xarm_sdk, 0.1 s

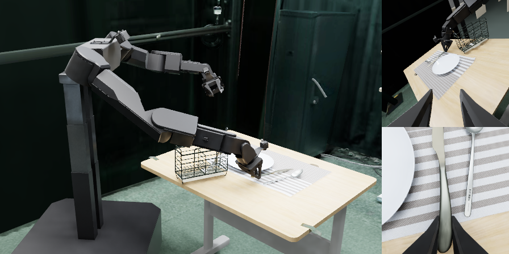R 662 -194 29, 44 28 -86, 60 -80 5, 16. L 474 325 219, 26 -95 -18, -89 -17 -42, 36. Camera 560 -1767 802, -10 93 -34, 99 10 0
right.set_servo_cartesian([662.1, -193.8, 29.0, 176.9, -30.9, 38.4])
right.set_gripper_position(138)
left.set_servo_cartesian([473.6, 324.9, 218.8, -112.8, -62.7, -144.1])
left.set_gripper_position(306)

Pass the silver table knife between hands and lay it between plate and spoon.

right.set_servo_cartesian([663.1, -182.3, 26.8, 176.7, -31.2, 40.1])
right.set_gripper_position(0)
left.set_servo_cartesian([449.9, 366.3, 231.4, -122.6, -66.4, -134.2])
left.set_gripper_position(317)
